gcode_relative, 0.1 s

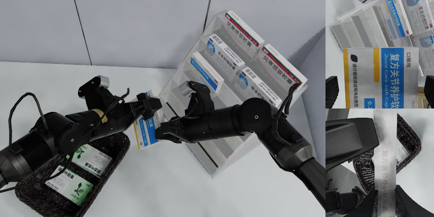R 265 -30 298, 14 75 -65, 31 -66 -69, 17. L 319 20 300, 55 -59 -59, 1 -70 71, 95. Camera -20 -7 897, 50 -3 -86, 1 -100 4

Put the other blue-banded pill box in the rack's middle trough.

T1 G91 G1 X1.8 Y-8.8 Z-5.0 A-2.5 B-1.6 C1.3 S14.8
T2 G91 G1 X-1.8 Y1.4 Z1.9 A0.0 B-0.2 C-0.2 S94.7
